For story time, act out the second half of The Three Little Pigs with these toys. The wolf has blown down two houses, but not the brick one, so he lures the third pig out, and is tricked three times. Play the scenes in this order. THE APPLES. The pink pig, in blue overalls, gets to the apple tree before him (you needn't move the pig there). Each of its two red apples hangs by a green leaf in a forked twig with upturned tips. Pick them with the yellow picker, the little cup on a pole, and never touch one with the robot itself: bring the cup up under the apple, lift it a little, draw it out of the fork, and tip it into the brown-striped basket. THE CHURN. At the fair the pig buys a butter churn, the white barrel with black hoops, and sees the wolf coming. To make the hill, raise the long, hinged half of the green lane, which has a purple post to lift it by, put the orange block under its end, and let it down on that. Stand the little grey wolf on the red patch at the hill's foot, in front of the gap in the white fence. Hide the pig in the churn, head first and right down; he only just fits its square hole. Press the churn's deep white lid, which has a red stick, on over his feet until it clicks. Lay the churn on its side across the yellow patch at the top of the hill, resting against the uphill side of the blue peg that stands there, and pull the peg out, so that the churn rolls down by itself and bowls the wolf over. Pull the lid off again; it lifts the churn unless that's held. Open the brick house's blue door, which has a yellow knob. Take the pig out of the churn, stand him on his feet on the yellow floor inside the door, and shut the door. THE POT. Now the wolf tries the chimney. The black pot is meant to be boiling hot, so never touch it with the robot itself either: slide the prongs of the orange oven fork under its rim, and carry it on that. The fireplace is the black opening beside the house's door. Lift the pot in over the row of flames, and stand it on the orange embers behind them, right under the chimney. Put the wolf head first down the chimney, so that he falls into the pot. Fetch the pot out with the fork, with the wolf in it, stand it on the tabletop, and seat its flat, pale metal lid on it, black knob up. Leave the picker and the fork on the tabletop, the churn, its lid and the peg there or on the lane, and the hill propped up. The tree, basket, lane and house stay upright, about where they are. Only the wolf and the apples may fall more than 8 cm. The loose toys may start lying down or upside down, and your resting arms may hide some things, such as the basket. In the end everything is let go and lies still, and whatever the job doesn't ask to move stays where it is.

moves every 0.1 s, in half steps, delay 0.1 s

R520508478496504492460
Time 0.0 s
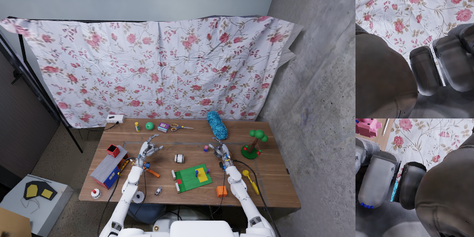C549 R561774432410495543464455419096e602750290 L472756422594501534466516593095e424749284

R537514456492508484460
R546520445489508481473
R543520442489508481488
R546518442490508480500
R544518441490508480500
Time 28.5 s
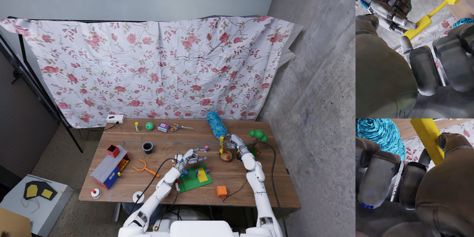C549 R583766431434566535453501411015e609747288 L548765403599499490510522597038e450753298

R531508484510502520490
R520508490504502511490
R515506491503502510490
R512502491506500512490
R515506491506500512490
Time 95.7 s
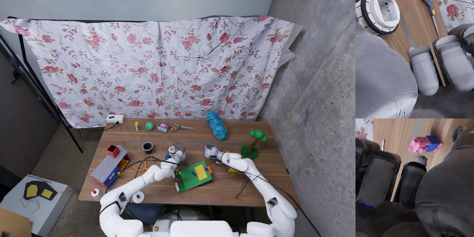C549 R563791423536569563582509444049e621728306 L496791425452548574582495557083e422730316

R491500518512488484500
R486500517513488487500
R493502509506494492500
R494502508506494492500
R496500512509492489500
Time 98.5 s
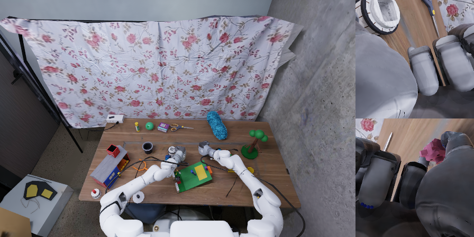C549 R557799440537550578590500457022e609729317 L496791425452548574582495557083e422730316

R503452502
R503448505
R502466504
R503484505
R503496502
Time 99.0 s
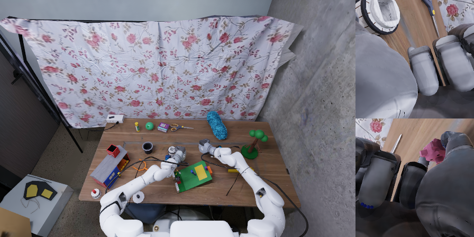C549 R557791440537550578590500457022e611728317 L496791425452548574582495557083e422730316

R503498502
hold
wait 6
R491494493498500509490 L494498472495502493462
R482488484496500518490 L487494442488502486462
R482486481497500520490 L484494426485502483488
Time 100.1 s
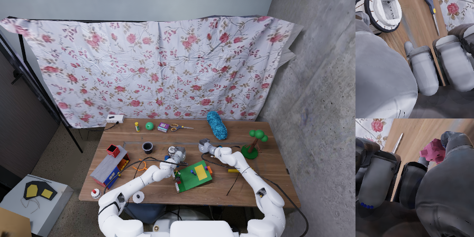C549 R555789439535553577590504457022e612728317 L495790422454552573582493556052e420729314

R490492487499500514490 L493496451491502488500
R487492487498502516490 L493494451490500487500
R481490482497502523490 L492494435485500480500
R481486482498500522490 L487492436485500480500
R480488477496500525490 L488492437480498480500
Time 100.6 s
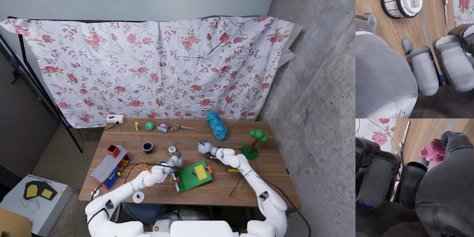C549 R550786435524561576588520456022e614730312 L492788405465568565581488557044e408725304

R471482472495500532490 L491488437477494474500
R471482472496502535490 L492486448475492473500
R472484471494502533490 L492490455475490473500
R471484469494502533490 L494488465477488474500
R471482469494502533490 L495490468476488476500
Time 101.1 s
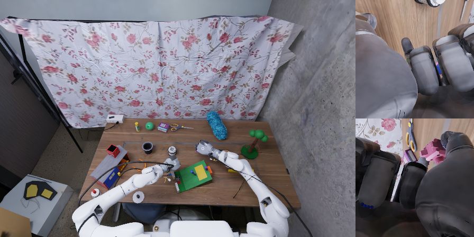C549 R542780428504569572578543454022e616733306 L491785391480587544572483567044e401718297

R471484469494500533490 L497490475476488476500
R468484470496500535490 L498490480477486474500
R469484471496502535490 L498492486477486474500
R468486470494502533490 L496496486476486476500
R466486468494500533490 L497496490477484477500
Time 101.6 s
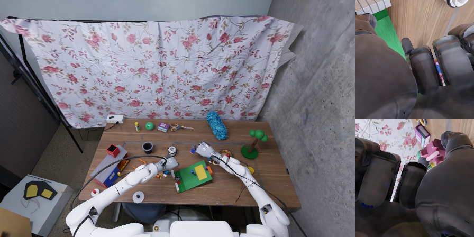C549 R534775421483570569561563451022e615738299 L492782385499598521560483578044e398715294

R466484468494500533490 L498496493479484475500
R468486470493502535490 L499496494477484474500
R468484470494502536490 L497498498477484474500e503514487
R481494482497500520490e496510486 L500498500477484474500e504518488
R495506493e504498498 L503498500477484474500
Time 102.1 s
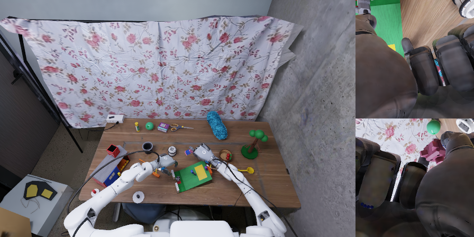C549 R526770414464566566542575449022e612743294 L493780384518598504546488588044e397715292

R501506498 L503498500477484474500
L504498501478484473500
L505500504478484473500
L506500505478486473500
L507500508478486473500
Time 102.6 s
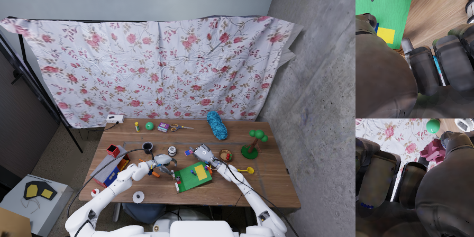C549 R526770414464566566542575448022e612743294 L494778384543590488532497595044e398718291

L507500511478484473500
L507500511478484473500
L507500511478486470500
L506500512478486470500e519534492
L506504512478484473500
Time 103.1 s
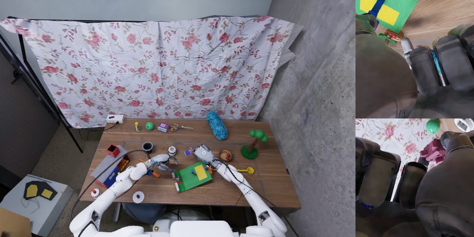C549 R526771414464566566542575448022e612743294 L496776387566572479520509598044e401724290

L509502515479484471500
L509502517479486471500
L510502520481488472500
L510502520484488475500
L508504516488490480500
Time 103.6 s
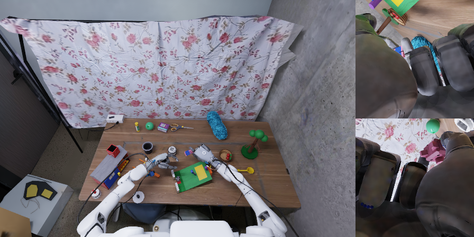C549 R526770414464566566542575448022e612743294 L499774391585548478512522597044e406731290

L507506513490494484500
L506504512490494487500
L507502513491494488500
L507500513493494487500
L506502512493496487500
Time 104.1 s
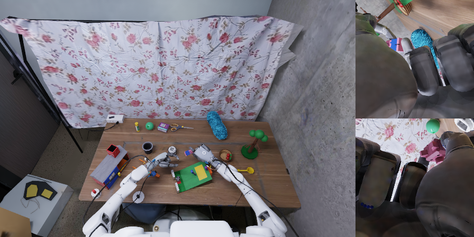C549 R526771414464566566542575448022e612743294 L500774395592535480510529595044e410735290

L503502505495498493500
L503502502
L503502500
hold
hold
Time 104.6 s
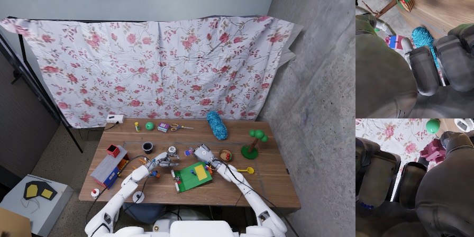C549 R526771414464566566542575448022e612743294 L501774396593530480510531595044e412737291

L504500514493494487500
L510498526485488473500
L509500517489492481500
L509502515490494484500
L508500519488492480500
L509502517489492481500
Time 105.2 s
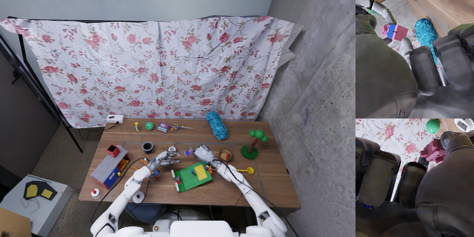C549 R526771414464566566542575448022e612743294 L503773401598512485509538592044e417741292

L505502509493496489500
L504502508495496491500
L504500511493494489500
L506500512493494487500
L506502512491496485500
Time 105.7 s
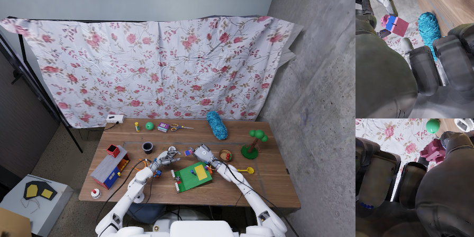C549 R526771414464566566542575448022e612743294 L504772404599499490510543590044e421744292

L507504511491496488500
L504502508495496493500
L500498503
hold
hold
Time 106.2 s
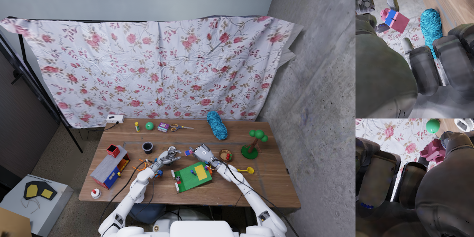C549 R526771414464566566542575448022e612743294 L505772406599493492510546588044e425746293

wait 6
L515506517497498495500
L526510531493496489500
L525506523495498491500
L525502517497498495500
L525502517497498495500
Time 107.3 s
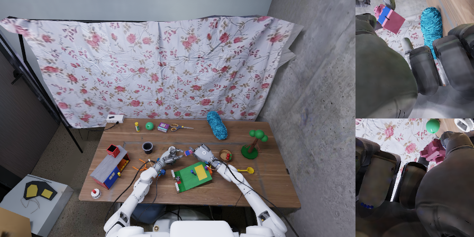C549 R526771414464566566542575448022e612743294 L509774410599487495511549587044e429748295

L526500513497498495500
L521498506
L520496503
L522494502
L514496501
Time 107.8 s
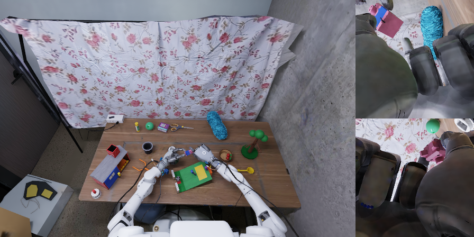C549 R526771414464566566542575448022e612743294 L513774412599485497510551586044e432749297

L513496500
L516496500
L520494498
L518494499
L511496499501502498460
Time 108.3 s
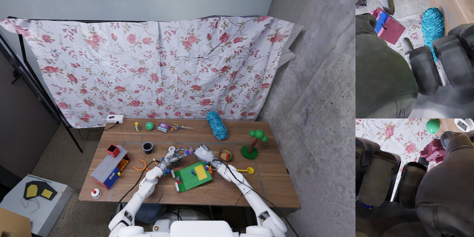C549 R526771414464566566542575448022e612743294 L517774412599485497511550586044e433749297

L507498501500502500460
L502500501500500500484
L503498500500500500484
L503498500500500500484
hold
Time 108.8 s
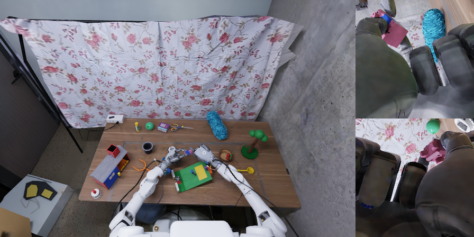C549 R526771414464566566541575448022e613743294 L517774412599484496511550586019e434749297

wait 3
R498498499500500500531
R500498500500500500531
R507484485500500500522
R518472474
R524464466
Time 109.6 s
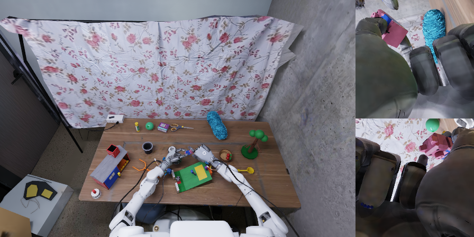C549 R527768411463566566542575448047e614742292 L518773412599484496511550586019e434749297

R526464464
R518478481
R509492495
R506500502
R505500504
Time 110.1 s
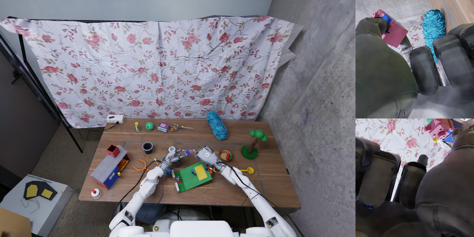C549 R529763406463566566542575449047e619740287 L518773412599484496511550586019e434749297

R506500505
R506500505
R505498504
hold
hold
hold
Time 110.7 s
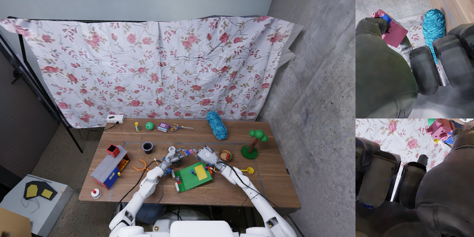C549 R530763406464566566541575448047e619740287 L518773412599484496511550586019e433748298

hold
L492502507506504515490
L486502512512510527490
L481494518515512532490
L484494518514512534490
L483496515514510534490
L484494513515512532490
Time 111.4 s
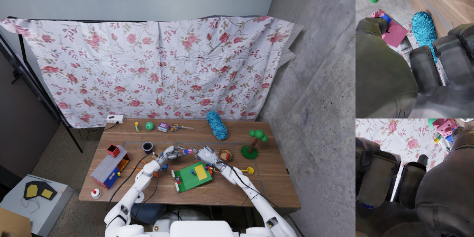C549 R530763406464566566541575448047e619740287 L513774415598514487506543590019e427742304

L486496514514512531490
L485496516514512531490
L486496514514512534490
L485494516514510534490
R480498497491512505500 L486492514515512532490
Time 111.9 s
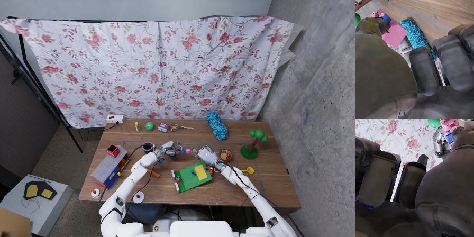C549 R530763406464566566541575448047e618741286 L510775418589541481504534594019e423735310

R460496496483522509500 L487496513515512532490
R441504487479524514500 L486496514512512533490
R443516485477524513500 L486496514512512533490
R440532483477524513500 L485494516515512532490
R440538486479524514500 L486496514515512532490
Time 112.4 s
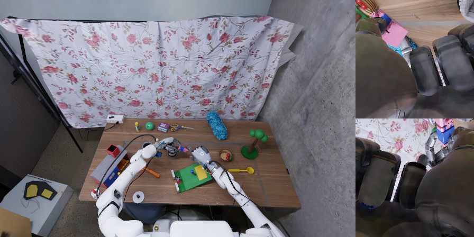C549 R522765407473574562523567430047e610748281 L506775422571568479506524597019e420728316

R440550486479522514500 L487496513514510531490
R443558485479522511500 L489496511512510530490
R459544488484514508500 L492496507508508519490
R461546487487512507500 L494496508508506516490
R467558494487516507500 L489502507508508522490
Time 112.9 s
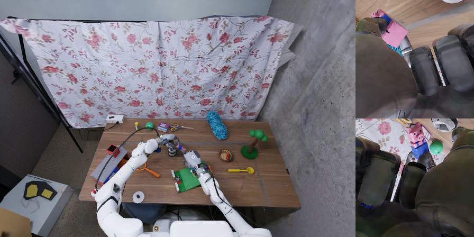C549 R511777405477581554501556417047e592757277 L502775425549585483509515598019e419721321

R456566488484514508500 L492498507508508522490
R470538489491508505500 L490496510511508524490
R487512494 L486500512514510531490
R496502499 L487500513512512533490
R496500499 L490498513514512531490
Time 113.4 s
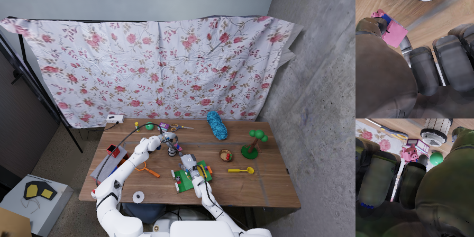C549 R506785404478584550493550414047e584759275 L498775428528595488513509599019e419717324

R496500499 L493496512514512531490
R496500499 L493498509512512533490
L493498512512514533490
L493498512514514531490
L491500511514512531490
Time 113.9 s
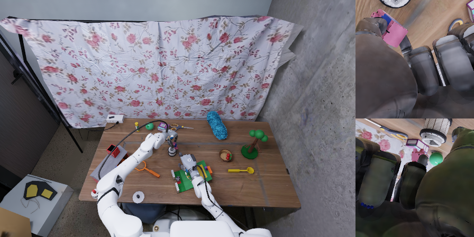C549 R506785404478584550493550414047e584759275 L494775431497600499522502598019e421712328

L491502508512512533490
L494500508512512533490
L494500511512512533490
L498508506508508519490
L503516500502506507490
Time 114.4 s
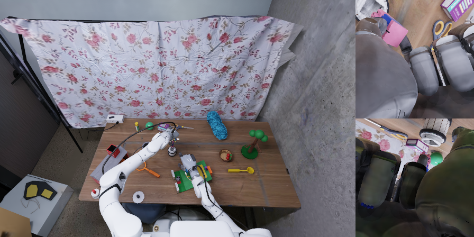C549 R506785404478584550493550414047e584759275 L490775435470595511531498595019e424709332

L498520499502502504490
L501520498
L505520497500502503490
L502522497
L501518498
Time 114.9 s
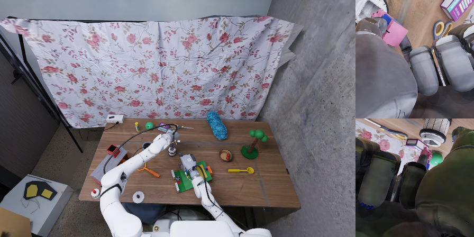C549 R506785404478584550493550414047e584759275 L490779435467593514533498594019e425710332

L502512497
L502506497
L502504497
L502504497
L502504497
L502504497
L502504497
hold
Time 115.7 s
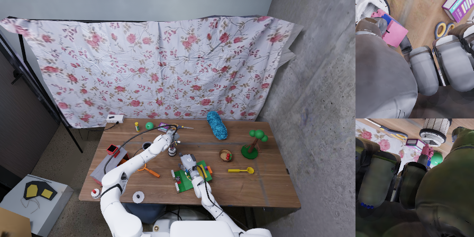C549 R506785404478584550493550414047e584759275 L490780435467593513533498594019e426710332

hold
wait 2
L502502501498500503490
L504506501493502505490
L503508502495502503490
L498510503
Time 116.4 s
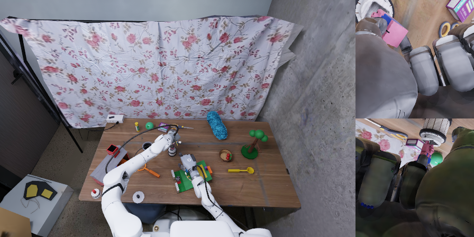C549 R506785404478584550493550414047e584759275 L491782435465593511534501594019e427710333

L496516502
L499518502
L500518500
L500516503
L499520502
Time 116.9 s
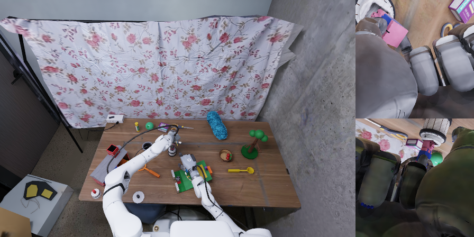C549 R506785404478584550493550414047e584759275 L491785435465593511534501594019e429711334

L497522500
L497524498
L497522495
L497518495
L497516498
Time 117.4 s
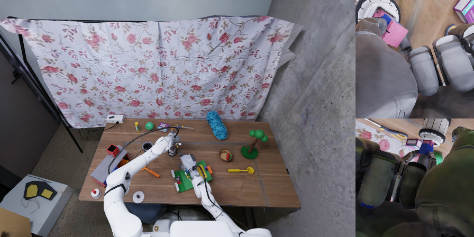C549 R506785404478584550493550414047e584759275 L491789435465593511534501594019e430713333

L496516499
L498518499
L498516499
L498510499
L497504500
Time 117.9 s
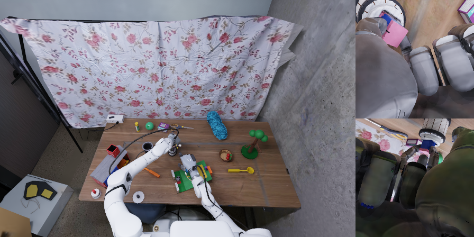C549 R506785404478584550493550414047e584759275 L491792435465593511534502594019e431714333

hold
hold
L497502500499498502530
L497502500499498502530
L499500502500500500522
L499500502500500500505
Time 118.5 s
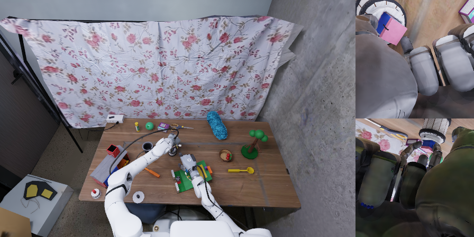C549 R506785404478584550493550414047e584759275 L491793435465593510534502594043e431714333

hold
hold
hold
hold
L505462491
L506426482500498497500
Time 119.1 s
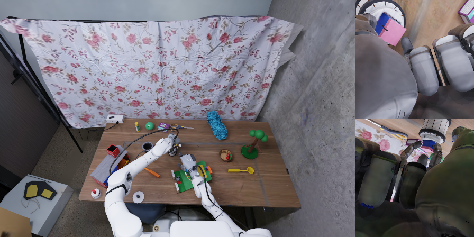C549 R506785404478584550493550414047e584759275 L491792433464593509533504594044e429714332

L495434468505494491500
L477466449506492489500
L469498427500492490500
L483504451501496493500
L483504454501494493500
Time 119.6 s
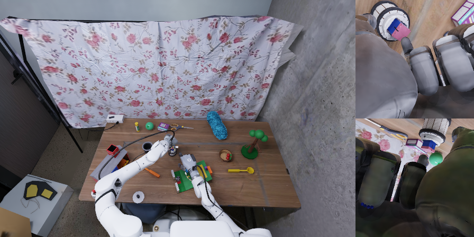C549 R506785404478584550493550414047e584759275 L487782424470595510528499596044e418713325

L475504442502492491500
L466508430501492488500
L480508451501494493500
L477506451501494493500
L475502442503492490500
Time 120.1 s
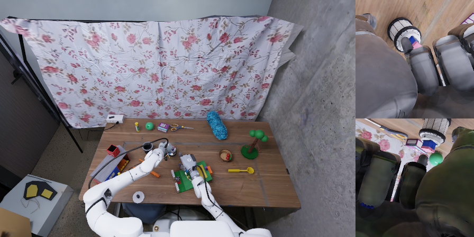C549 R506785404478584550493550414047e584759275 L481782411477597511521494598044e407714313

L463508430501490488500
L481510450501496493500
L477508451499494494500
L472504442502492491500
L463506430503490490500
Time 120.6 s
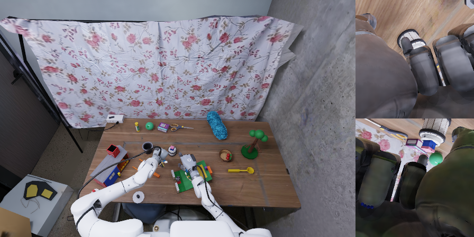C549 R506785404478584550493550414047e584759275 L474783398484598511514491599044e399711301

L477508449501494493500
L474508452501494493500
L465504447501492488500
L454510433500490490500
L469508455501494496500
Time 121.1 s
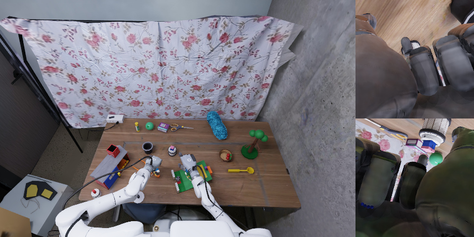C549 R506785404478584550493550414047e584759275 L467783386492599512506488599044e393704289

L468508457501494493500
L460504451503490487500
L442508434503488487500e494482388
L452506442501490488500e497494394
L436504432502486484500e501514356
